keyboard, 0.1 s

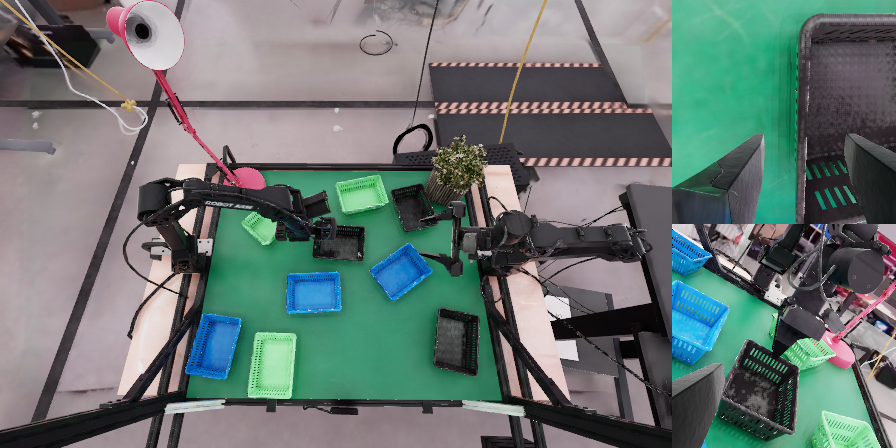R 210 699 266, -99 15 8, -1 -53 85, 79. L -79 856 322, 26 97 -1, 96 -26 -7, 37. Camera 922, -1 92 40, 100 1 0

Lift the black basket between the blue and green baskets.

R> a19 r4 i8 q3 l4 L> d1 f3 x21
